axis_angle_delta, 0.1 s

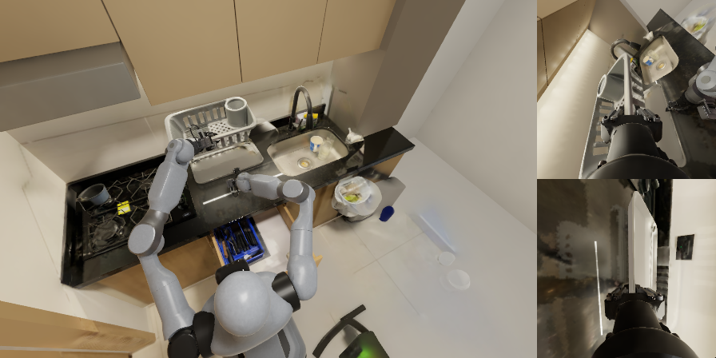R 808 -220 22, 82 -2 -58, 58 0 82, 17. L 769 -157 370, 59 -63 -51, -65 0 -76, 26. Camera -142 -11 1185, 55 -26 -80, -42 -91 0

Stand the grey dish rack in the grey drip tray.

right position: -0.2 -0.1 -0.6; rotation: 0.13 0.99 -0.02 1.5; gripper: 0.0
left position: 0.0 0.0 0.0; rotation: -0.50 0.42 0.75 0.1; gripper: 0.0
